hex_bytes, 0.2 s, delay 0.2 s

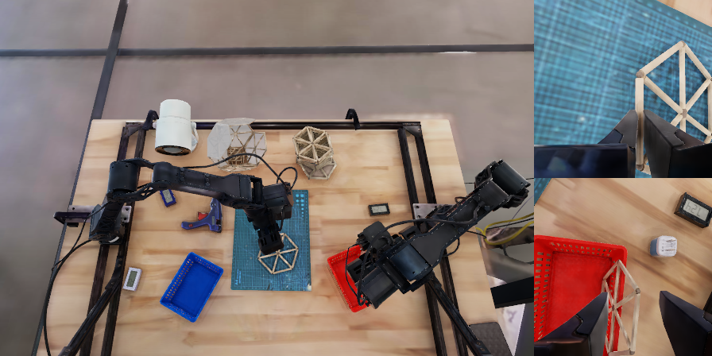R 267 899 211, -3 94 35, 86 -16 49, 34. L 13 1009 291, 35 91 -24, 24 -33 -91, 4. Camera 1054, 0 91 42, 100 0 0

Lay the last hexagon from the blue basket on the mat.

75C7E67D97C88018528E67E77D885995C7FD885FFF
